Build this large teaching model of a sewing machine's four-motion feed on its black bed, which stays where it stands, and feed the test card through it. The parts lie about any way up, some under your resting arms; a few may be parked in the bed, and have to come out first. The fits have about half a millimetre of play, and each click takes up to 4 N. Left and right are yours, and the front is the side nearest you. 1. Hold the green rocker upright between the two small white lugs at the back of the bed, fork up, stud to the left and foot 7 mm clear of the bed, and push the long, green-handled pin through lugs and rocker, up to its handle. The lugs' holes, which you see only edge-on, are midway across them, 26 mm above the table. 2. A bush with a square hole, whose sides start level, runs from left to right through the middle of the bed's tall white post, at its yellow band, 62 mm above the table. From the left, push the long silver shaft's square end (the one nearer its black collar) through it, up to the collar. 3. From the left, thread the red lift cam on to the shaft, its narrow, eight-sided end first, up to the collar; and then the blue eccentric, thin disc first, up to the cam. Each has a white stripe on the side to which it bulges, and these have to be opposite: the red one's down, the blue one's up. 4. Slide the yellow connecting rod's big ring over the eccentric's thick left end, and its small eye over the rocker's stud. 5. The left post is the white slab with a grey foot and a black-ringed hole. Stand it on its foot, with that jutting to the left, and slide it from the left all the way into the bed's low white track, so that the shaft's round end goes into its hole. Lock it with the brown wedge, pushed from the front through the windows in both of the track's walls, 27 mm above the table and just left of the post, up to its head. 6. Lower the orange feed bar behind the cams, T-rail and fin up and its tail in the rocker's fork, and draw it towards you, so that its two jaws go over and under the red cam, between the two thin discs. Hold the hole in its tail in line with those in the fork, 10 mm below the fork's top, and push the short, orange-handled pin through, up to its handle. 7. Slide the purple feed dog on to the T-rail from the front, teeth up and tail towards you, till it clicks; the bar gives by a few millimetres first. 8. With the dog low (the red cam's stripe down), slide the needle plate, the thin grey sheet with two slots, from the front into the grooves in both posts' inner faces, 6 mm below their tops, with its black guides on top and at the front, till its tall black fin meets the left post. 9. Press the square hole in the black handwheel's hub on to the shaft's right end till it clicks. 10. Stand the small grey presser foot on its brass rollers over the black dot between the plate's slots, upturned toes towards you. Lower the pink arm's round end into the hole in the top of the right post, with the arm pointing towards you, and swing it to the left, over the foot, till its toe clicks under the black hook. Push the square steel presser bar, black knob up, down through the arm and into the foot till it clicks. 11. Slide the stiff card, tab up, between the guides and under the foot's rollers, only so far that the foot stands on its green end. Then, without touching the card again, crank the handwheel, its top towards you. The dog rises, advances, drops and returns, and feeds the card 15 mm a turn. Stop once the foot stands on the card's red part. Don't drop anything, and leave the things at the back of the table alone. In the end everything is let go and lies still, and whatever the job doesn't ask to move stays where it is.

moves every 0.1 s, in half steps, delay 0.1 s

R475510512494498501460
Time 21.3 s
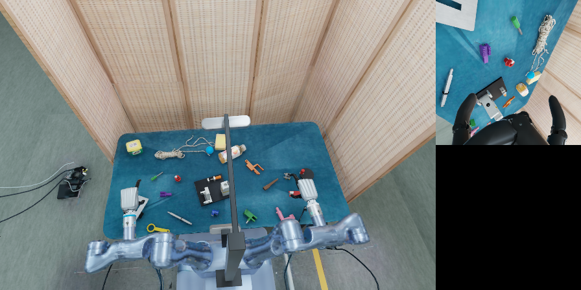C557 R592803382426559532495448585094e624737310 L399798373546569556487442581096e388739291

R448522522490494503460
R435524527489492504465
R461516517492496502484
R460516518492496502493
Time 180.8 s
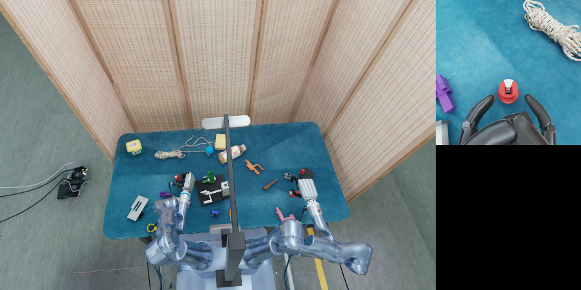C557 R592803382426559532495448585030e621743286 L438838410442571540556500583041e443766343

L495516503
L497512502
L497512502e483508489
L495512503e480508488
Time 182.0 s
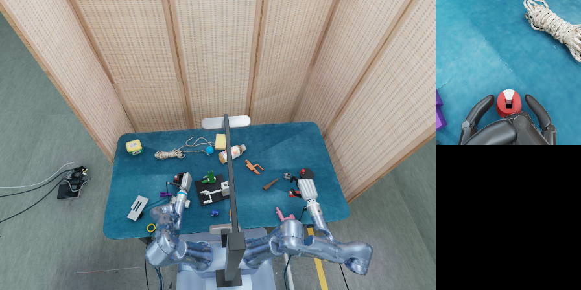C557 R592803382426559532495448585030e621743286 L434843413442570541557500582041e439771338

L503502498e489500497
hold
hold
hold
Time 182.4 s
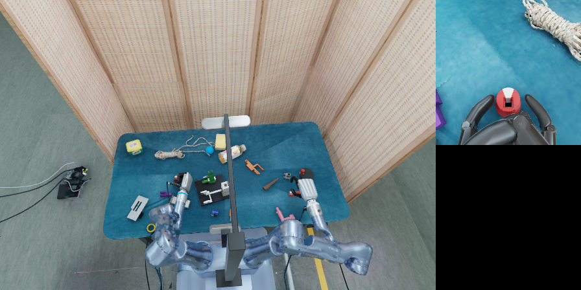C557 R592803382426559532495448585030e621743286 L434843413442571541557500582041e438771338

L500502500499500498460
L500502500499500498460
L500500500500500500476
L502500499500500500476
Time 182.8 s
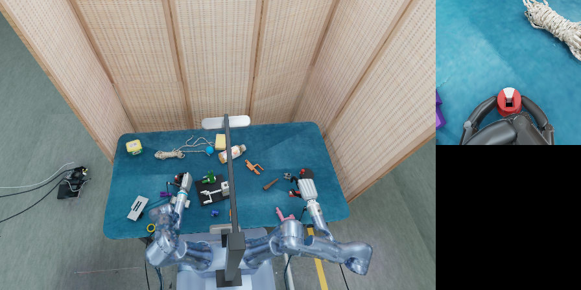C557 R592803382426559532495448585030e621743286 L434843413442571540558500582029e438770339

L502500499500500500476
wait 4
L500478500
L500456500
L499430503502498495490
L503422496501494490490
L510448490500490479490
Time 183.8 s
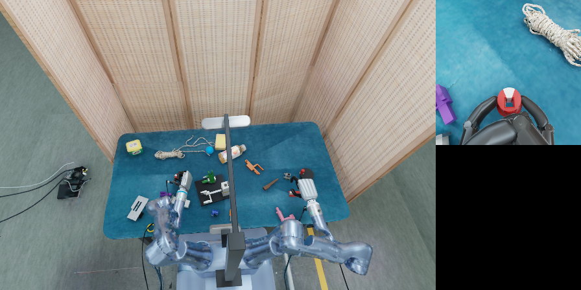C557 R592803382426559532495448585030e621743286 L435833411444573539556499583029e435762345

L517482481497486470490
L521500477495484466490
L521500477495484466490e482496496
L520500478495484466490e481498495
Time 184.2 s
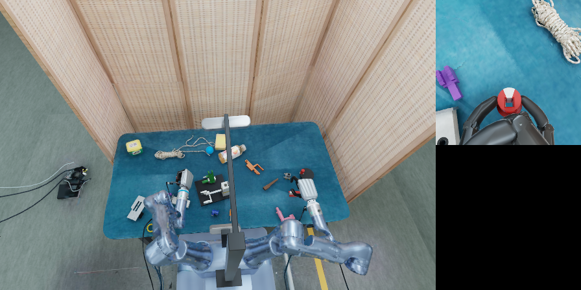C557 R592803382426559532495448585030e621743286 L440831407459586531546490588029e433757347

L519502476497484465490
L521502477497484465490
L519504476495484466490
L519502476495484466490
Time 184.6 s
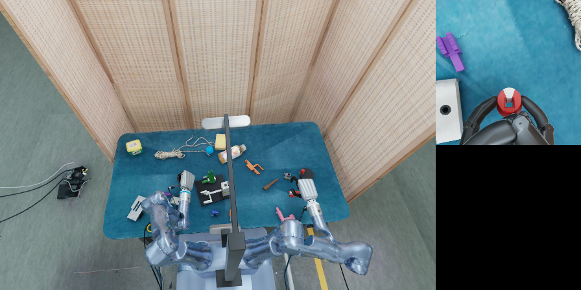C557 R592803382426559532495448585030e621743286 L445832402476594525535484592029e431757346

L519502476495482466490
L519504476495482466490
L519504476495484466490
L518504474495484466490
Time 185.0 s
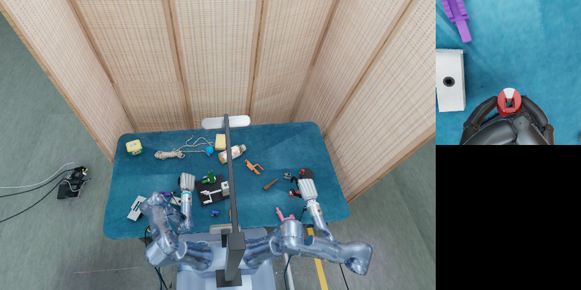C557 R592803382426559532495448585030e621743286 L450832397498598520520481596029e428758345

L519502476495484466490
L519504476495484466490
L517504477496484468490
L519504476496484468490
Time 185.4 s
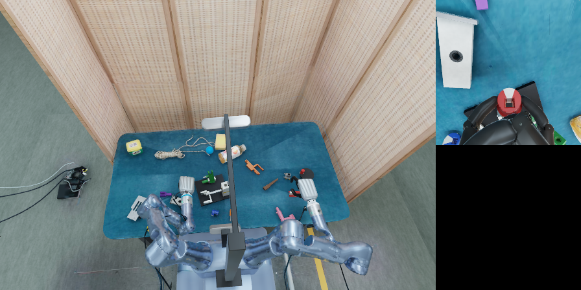C557 R592803382426559532495448585030e621743286 L454833392520596517504482598029e425759342

L522504474495484466490
L522504474494484464490
L522504474495484466490
L522506474495486466490
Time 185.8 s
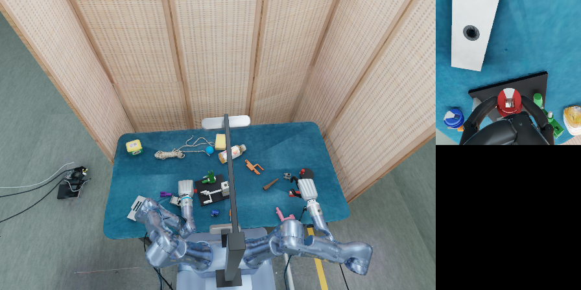C557 R592803382426559532495448585030e621743286 L458834387541590517489486598029e421761339

L524506473495486466490
L523506476493486467490
L522504478495486471490
L514504483497490479490
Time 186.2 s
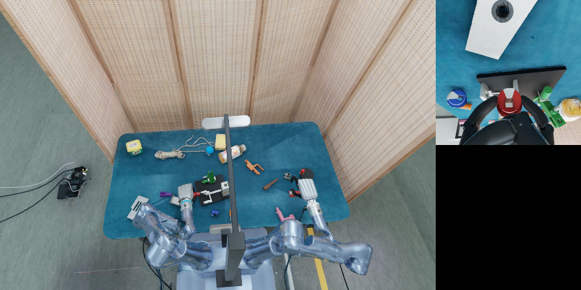C557 R592803382426559532495448585030e621743286 L463834382559578519476494597029e419764335

L514502492498494488490
L514502497498498492490
L519502497499498494490
L517502497499496494490
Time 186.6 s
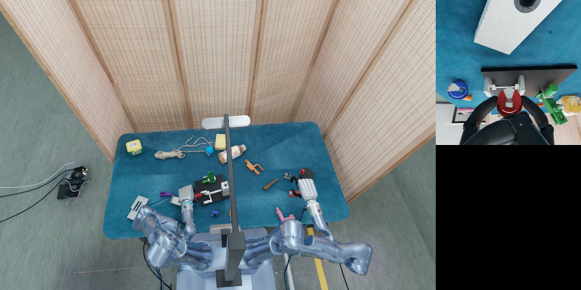C557 R592803382426559532495448585030e621743286 L466835381565573521472498596029e418765333

L515502498499496494490
L513502499499496494490
L508502498
hold
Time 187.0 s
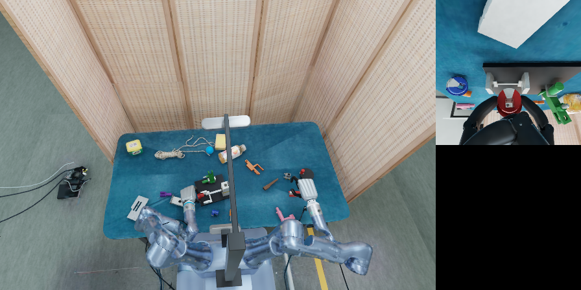C557 R592803382426559532495448585030e621743286 L469835380568570521470500595029e420767332

hold
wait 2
L504500503
L511502503501502502490
L508500502
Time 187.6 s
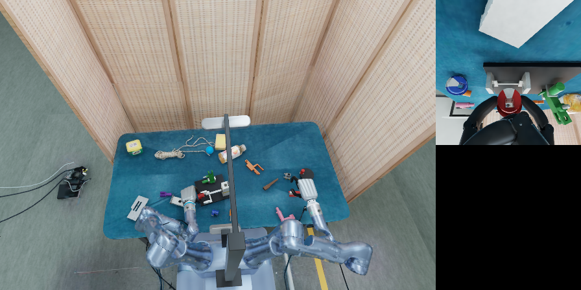C557 R592803382426559532495448585030e621743286 L469835381568570522470500595029e420767332

L504500500
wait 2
L501498502
L501496502
hold
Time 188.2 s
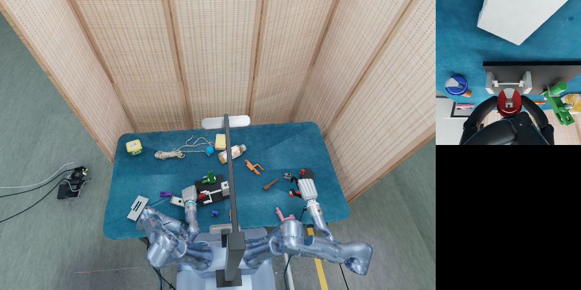C557 R592803382426559532495448585030e621743286 L470835381568571521471499596029e421768333

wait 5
L501500502
L505500502
L508502502
L509502500
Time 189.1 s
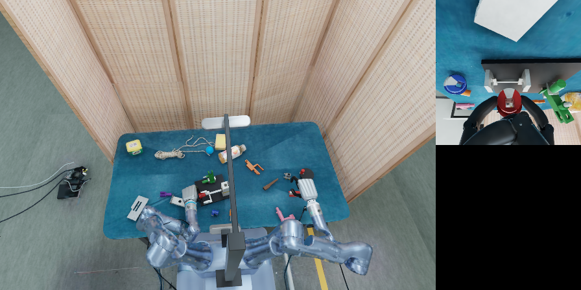C557 R592803382426559532495448585031e621743286 L471835381567571522471499596029e421768333

L507502501
L507502501
L510502501
L510502501
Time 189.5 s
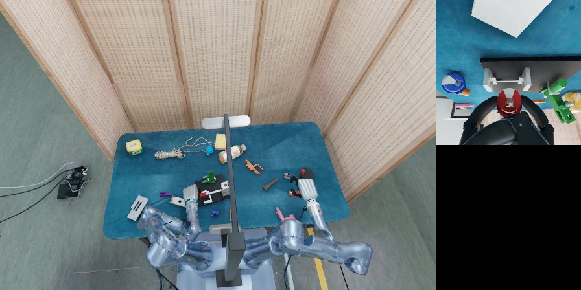C557 R592803382426559532495448585031e621743286 L472835382567571521471499596029e422768333

L509502500
L509502500
L509502500
L508502502
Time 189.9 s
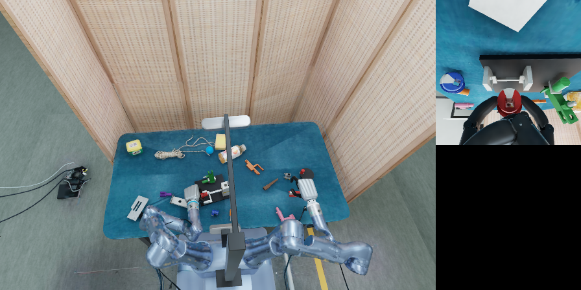C557 R592803382426559532495448585031e621743286 L474835382567571521471499596029e424769334

L507502501
L509502500
L509502500e514496513
L510502501e514496513
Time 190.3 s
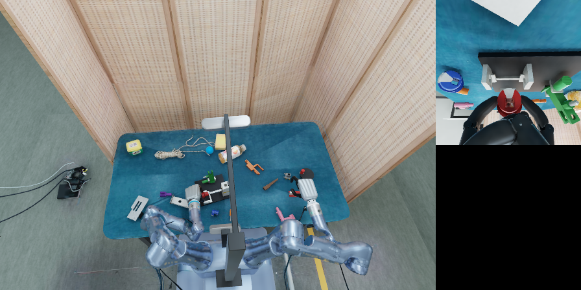C557 R592803382426559532495448585031e621743286 L475835383568570522471499596029e425769334

L507502501
L507502501
L509502500
L509502500
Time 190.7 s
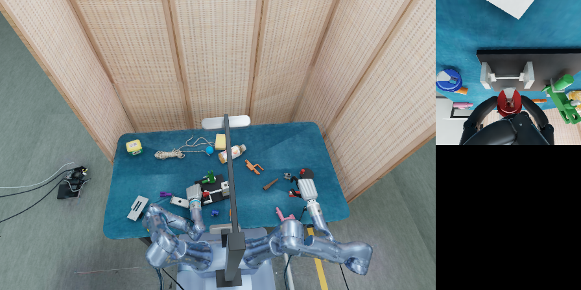C557 R592803382426559532495448585031e621743286 L476835383567571521471499596029e427769336

L510502501
L510500501
L507500501
Le507496508
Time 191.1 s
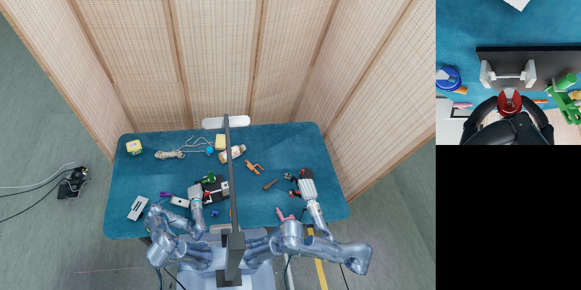C557 R592803382426559532495448585031e621743286 L478835383567571521471499596029e428769336

Le507496508
hold
hold
hold
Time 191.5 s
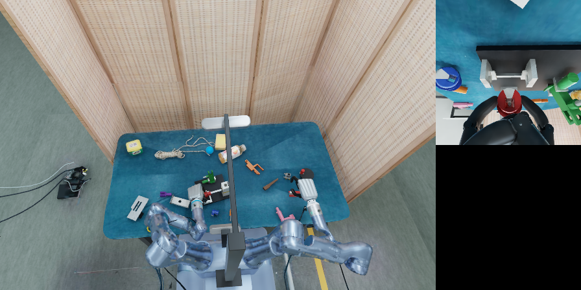C557 R592803382426559532495448585031e621743286 L478835383568571521471499596029e429768337

L501500502
L505500502
L508500502
L511500503
L511500503
L511500503
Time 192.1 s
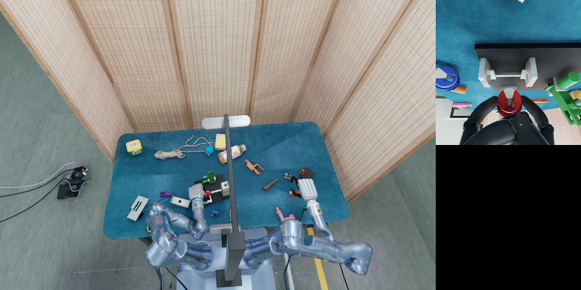C557 R592803382426559532495448585031e621743286 L479835384567571521471499596029e430769337

L511500503
L511500503e515494510
L511500503e516494512
L508500502
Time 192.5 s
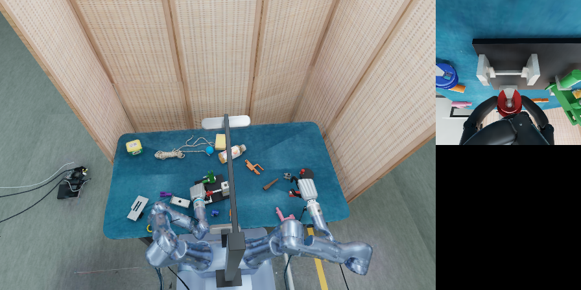C557 R592803382426559532495448585031e621743286 L481835384568571521471499596029e432768338

L508500502
L510498501
L511498503
L511500503
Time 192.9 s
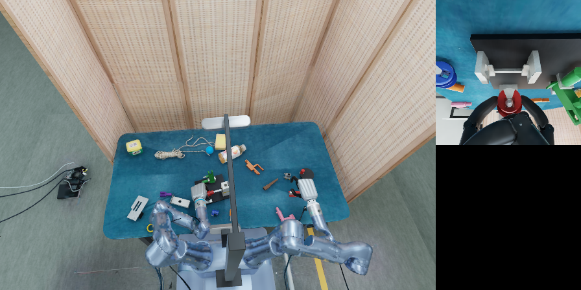C557 R592803382426559532495448585031e621743286 L483835385567571521471499596029e434768339

L511500503
L511500503e516492512
L511500503e517490514
L508500502
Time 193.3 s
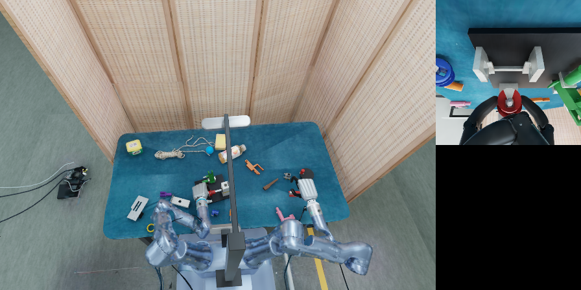C557 R592803382426559532495448585031e621743286 L485835385568571521471499596029e436768340

L505500502
hold
hold
hold
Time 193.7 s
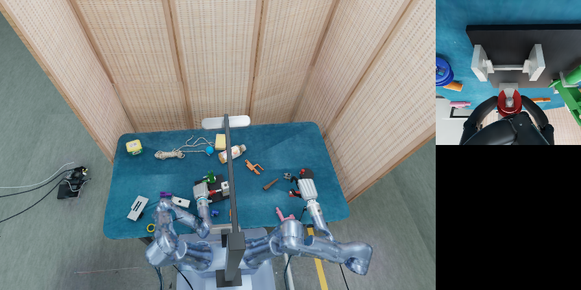C557 R592803382426559532495448585031e621743286 L485835385567571521471499596029e437767341

L505498502
L508500502
L508500502
L508500502
L510500501
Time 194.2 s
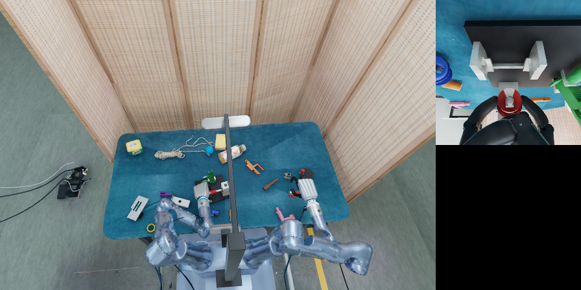C557 R592803382426559532495448585031e621743286 L486835386567571521471499596029e439767342

L511500503e515492510
L511500503e516490512
L508498502
L508500502
